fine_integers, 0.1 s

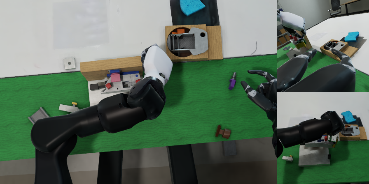R 468 -287 152, 58 80 -14, 74 -59 -32, 34, tips 6 94 173, 8 146 187, -6 94 121, -25 98 124, -43 98 120. L 506 -19 126, 0 39 -92, 72 -64 -27, 0, tips 4 124 160, 5 151 164, 14 113 108, 34 116 106, 51 119 104. Camera 306 23 1218, 13 -1 -99, -5 -100 0
46759,-28739,15160,-18327,-5760,-13377,3374,647,9410,17280,801,14615,18748,-635,9429,12064,-2459,9774,12375,-4293,9838,12003,50559,-1950,12570,-25399,-10868,-2274,0,450,12398,15997,511,15114,16444,1386,11267,10826,3446,11574,10622,5121,11942,10426

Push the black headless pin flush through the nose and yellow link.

46761,-28726,15158,-18325,-5748,-13375,3953,644,9487,17253,802,14596,18746,-635,9429,12063,-2459,9774,12375,-4291,9840,11990,50872,-1743,12994,-25355,-11068,-2370,0,450,12389,16001,510,15096,16437,1386,11267,10826,3446,11574,10622,5121,11942,10426
